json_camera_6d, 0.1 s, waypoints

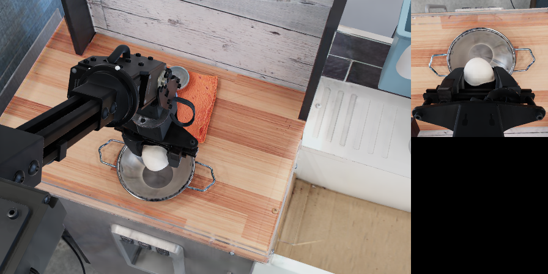R -56 15 609, 0 43 90, -93 -32 16, 35. Camera 608, 0 -47 -88
{"arm": {"position": [-0.056, 0.015, 0.609], "rotation": [-0.357, 0.843, -0.403, -0.934, -0.320, 0.158], "gripper": 0.035}}

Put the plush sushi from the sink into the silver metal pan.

{"arm": {"position": [-0.061, 0.021, 0.611], "rotation": [-0.348, 0.839, -0.419, -0.938, -0.308, 0.162], "gripper": 0.000}}
